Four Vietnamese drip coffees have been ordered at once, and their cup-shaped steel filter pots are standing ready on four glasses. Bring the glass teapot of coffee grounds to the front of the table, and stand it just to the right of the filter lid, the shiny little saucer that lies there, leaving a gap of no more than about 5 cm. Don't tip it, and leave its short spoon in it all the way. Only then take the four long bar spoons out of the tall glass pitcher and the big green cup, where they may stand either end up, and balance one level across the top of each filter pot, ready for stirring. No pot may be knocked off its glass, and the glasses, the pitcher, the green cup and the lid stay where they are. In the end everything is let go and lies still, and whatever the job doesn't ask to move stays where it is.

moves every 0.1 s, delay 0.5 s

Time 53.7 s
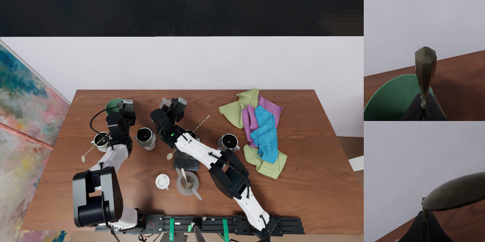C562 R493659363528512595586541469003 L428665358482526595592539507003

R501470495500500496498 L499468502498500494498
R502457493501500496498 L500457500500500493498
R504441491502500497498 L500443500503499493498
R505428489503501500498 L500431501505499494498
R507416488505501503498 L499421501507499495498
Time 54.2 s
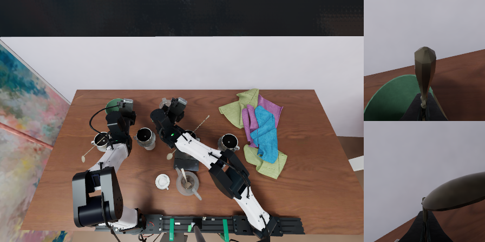C562 R493659363528512595586541469003 L428665358482528594592539506003

R507425489507502506498 L499435500509499497498
R507425487508502506498 L499438499509499497498
R508426485506502505498 L500441497506499498498
R508421483506501504498 L500431498507499500498
R507428484508501506498 L499439499509499501498
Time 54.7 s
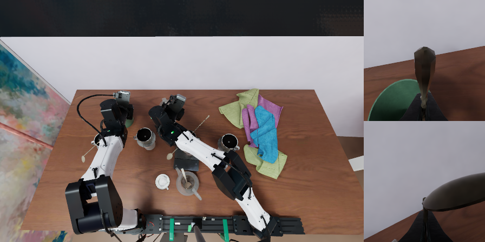C562 R493653362528515595589532468003 L429655359485540590595532501003

R508425482508501507498 L500441498509499502498
R509425481506501505498 L501444496506499502498
R508437483506501505498 L501451497506499502498
R507451486507501506498 L499465498507499502498
R506469488504501503498 L498487497503498501498
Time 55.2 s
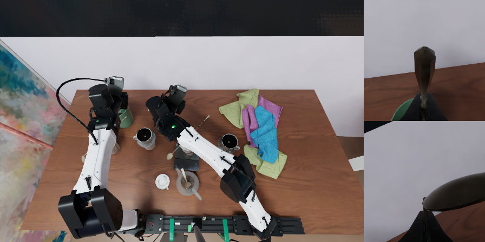C562 R494636360529514595589534468003 L429636361486538592595530502003

R505473489504501503498 L498494497
R505473489504501503498 L498494497
R505473489504501503498 L498493497
R505474490504501503498 L499494497
R505477492503501503498 L499494497
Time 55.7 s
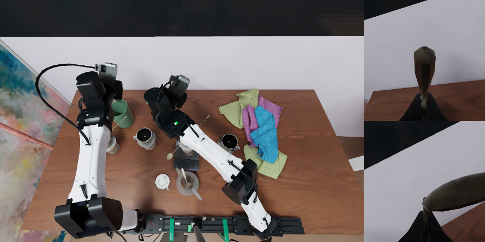C562 R495622358528511595588537470003 L429621361485532594595531504003

R504485496502501502498 L499494498
R502495499 L500494498
R499504501 L500495498
R498506502 L501494498
R498506502 L501495498
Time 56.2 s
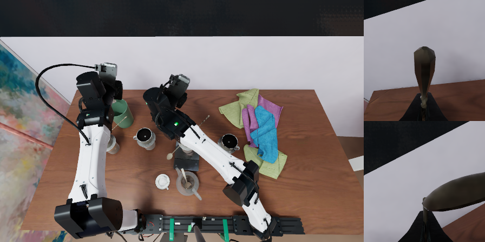C562 R496618356529510595587539470003 L429621361485532593595531505003

R498505502 L501495498
R498505502 L501497499
R498505502
R498505502
R498505501
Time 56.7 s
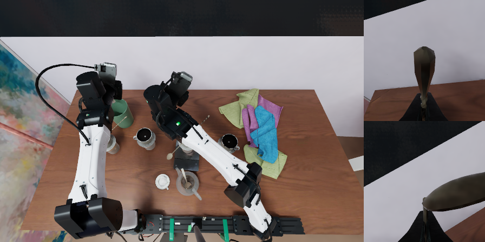C562 R497614355529508595586541470003 L428620361484532593595532506003

R498505501
R506507499497497503498 L501495496500498494498
R515508496494495506498 L501491491500496487498
R523508494492492510498 L501483486501493481498
R528498492493492516498 L501476484504491478498
R533493492493492519498 L500473483505490476498
R532496491493491520498 L500476483504489474498
